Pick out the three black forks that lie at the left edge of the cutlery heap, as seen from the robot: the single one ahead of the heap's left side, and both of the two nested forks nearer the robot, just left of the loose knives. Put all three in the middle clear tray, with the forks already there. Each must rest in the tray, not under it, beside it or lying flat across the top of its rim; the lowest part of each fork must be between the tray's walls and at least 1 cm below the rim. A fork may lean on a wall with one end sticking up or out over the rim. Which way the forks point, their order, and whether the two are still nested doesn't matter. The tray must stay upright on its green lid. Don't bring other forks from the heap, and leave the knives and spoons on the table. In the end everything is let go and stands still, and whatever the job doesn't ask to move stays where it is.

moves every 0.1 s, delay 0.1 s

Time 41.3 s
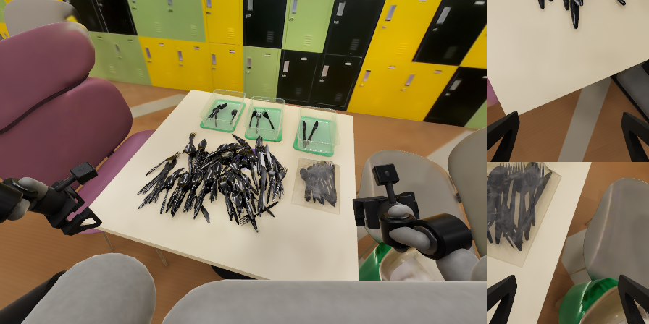C546 R588635342515566574598478501089e594601227 L403639335525592530576500435089e414575237

R500497500 B519494497
R500498500 B519495497
R500498500 L500498500 B519495498
R500498500 L500498500 B519495498
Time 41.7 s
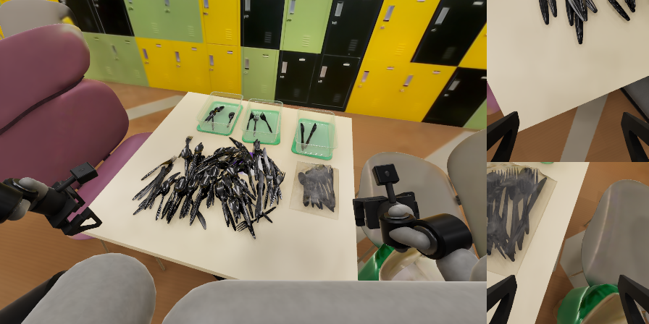C546 R588635342515566574598478501089e594601228 L403639335525592530576500435089e414575237

R500498500 L500498500 B519494498
R500498500 L501498500 B518494498
R500498500 L501497500 B518494498
R500497500 L500498500 B518494498
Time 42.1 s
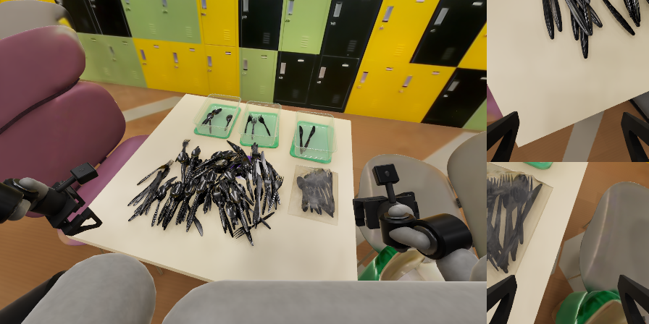C546 R588635342515566574598478501089e594601228 L403639335526592530576500435089e414575237

R500497500 L499497500 B519495498
R500497500 L500497500 B519495498
R500498500 L500497500 B519495497
R500498500 L500498500 B519494497
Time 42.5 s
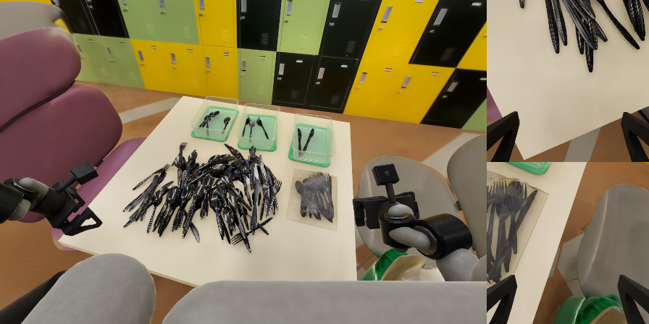C546 R588635342515566574598478501089e594601228 L403639335526592530576500435089e414575237

R500498500 L500498500 B519494498
R500497500 L500498500 B519494498
R500497500 L500497500 B519495498
R500498500 L500497500 B519495498
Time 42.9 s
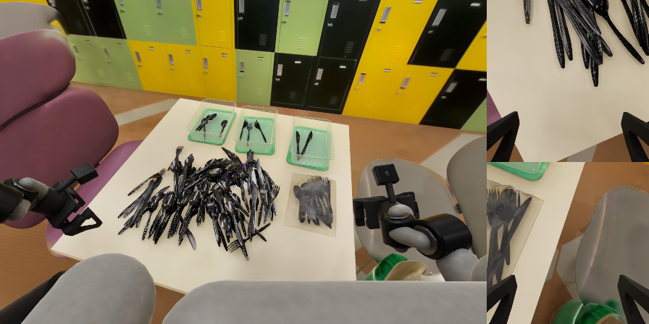C546 R588635342515566574598478501089e594601228 L403639335526592530576500435089e414575237

R500498500 L500498500 B518495498
R500498500 L500498500 B518494498
R500498500 L500498500 B518494497
R500497500 L500498500 B519494497
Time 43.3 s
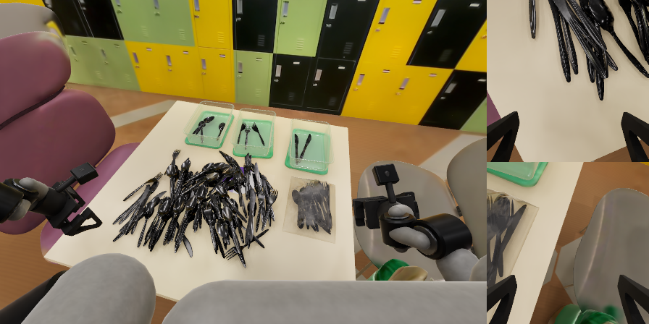C546 R588635342515566574598478501089e594601228 L403639335526592530576500435089e414575237

R500498500 L500498500 B519495498
R500498500 L500497500 B519495498
R500498500 L500497500 B519495498
R500497500 L500498500 B519494498
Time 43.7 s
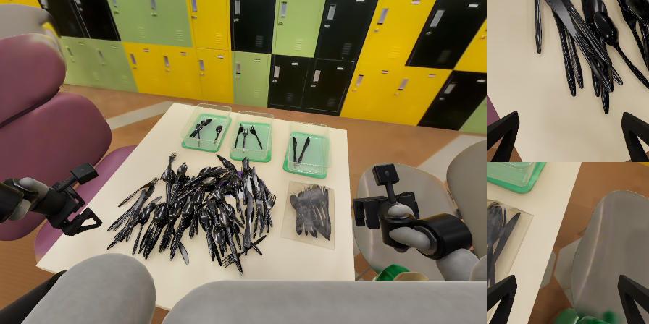C546 R588635342515566574598478501089e594601228 L403639335526592530576500435089e414575237

R500497500 L500498500 B519494498
R500497500 L500498500 B519494497
R500498500 L500497500 B519494497
R500498500 L500497500 B518495498
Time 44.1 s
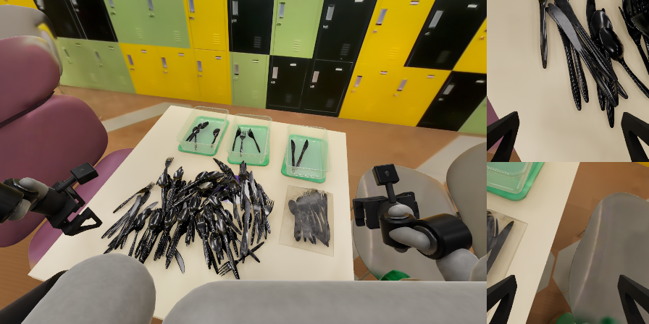C546 R588635342515566574598478501089e594601228 L403639335526592530576500435089e414575237

R500498500 B518495498
R500498500 L500498500 B518495498
R500498500 L500498500 B519495498
R500497500 L500498500 B519494498
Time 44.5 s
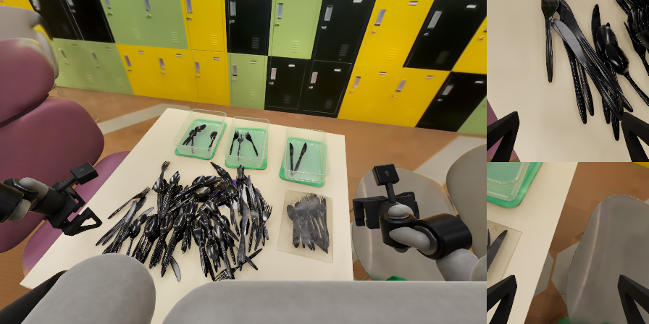C546 R588635342515566574598478501089e594601228 L403639335526592530576500435089e414575237

R500497500 L500498500 B519494497
R500498500 L500498500 B519494497
R500498500 L500497500 B519494498
R500498500 L500497500 B519495498
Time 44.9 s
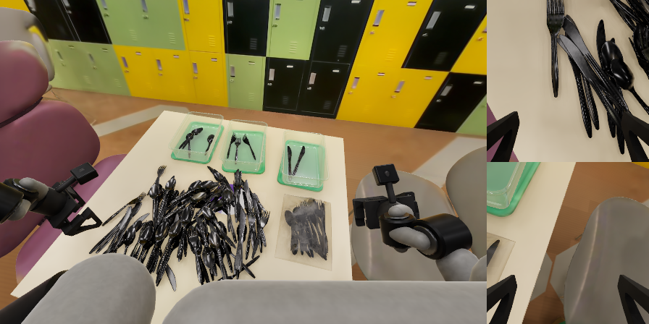C546 R588635342515566574598478501089e594601228 L403639335526592530576500435089e414575237

R500497500 L500498500 B519495498
R500497500 L500498500 B519495497
R500498500 L500498500 B518495497
R500498500 L500497500 B518494498
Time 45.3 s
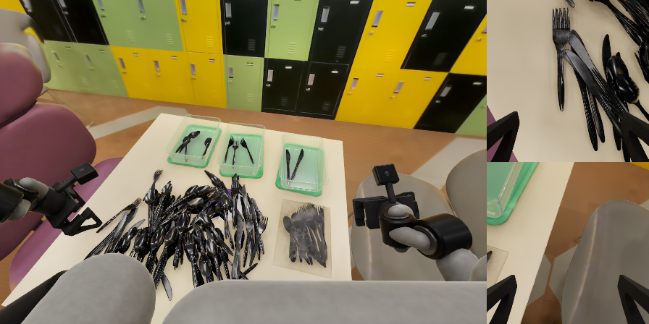C546 R588635342515566574598478501089e594601228 L403639335526592530576500435089e414575237

R500498500 L500497500 B518494498
R500498500 L500498500 B519494498
R500497500 L500498500 B519495498
R500497500 L500498500 B519495498
